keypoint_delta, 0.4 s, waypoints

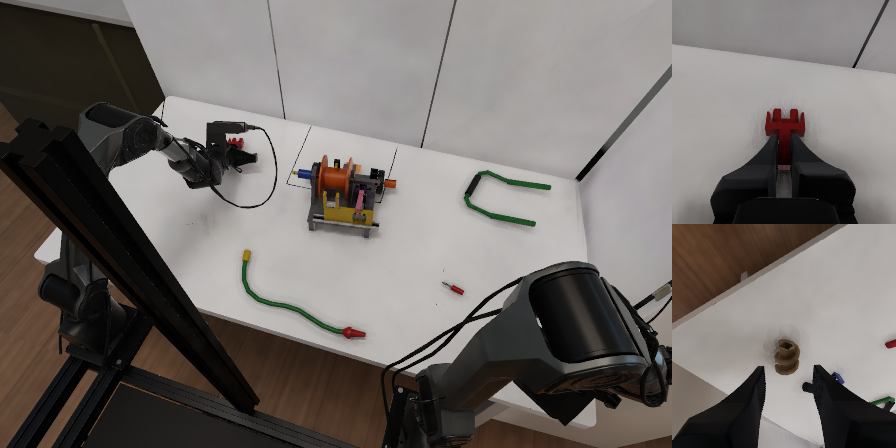R 377 735 214, -2 94 34, -72 -25 65, 43. L -275 778 793, 7 50 87, 100 0 -9, 10. Camera 799, 0 82 57, 100 0 0

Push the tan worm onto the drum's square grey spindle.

R500500500503501497497499503 L502471497491502500510502499
